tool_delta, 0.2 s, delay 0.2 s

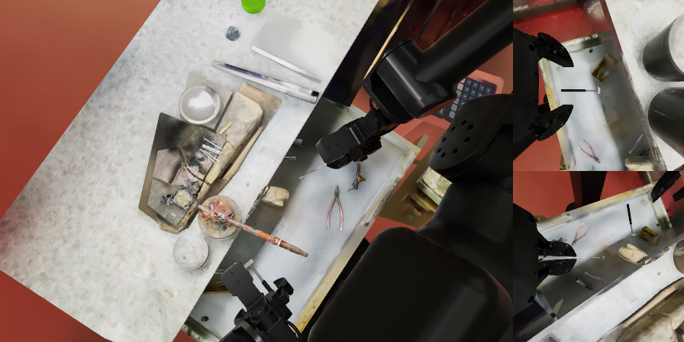R 185 919 217, -27 95 -13, -47 -1 88, 4. L 11 939 -112, -9 99 11, 77 0 63, 90. Camera 875, 0 98 20, 100 0 0

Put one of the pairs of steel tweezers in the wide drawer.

R491480562507500482496 L500500500500500500499
